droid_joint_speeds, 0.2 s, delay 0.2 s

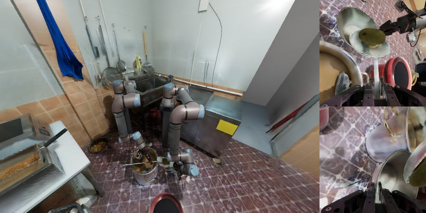R joints -78 -1 74 -134 -111 -122, -491 -449 -457, 37 43 -83, 53 63 57, 10. L joints -62 -1 82 -208 -72 86, -534 -220 -346, -36 -54 -76, -66 -44 61, 17. Camera -993 -372 600, 83 14 -54, 17 -99 1

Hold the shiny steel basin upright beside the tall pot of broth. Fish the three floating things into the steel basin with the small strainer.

[0.00, 0.00, 0.00, 0.00, 0.00, 0.00, 1.00, 0.40, 0.09, -0.03, -0.43, -0.76, -0.28, 1.00]
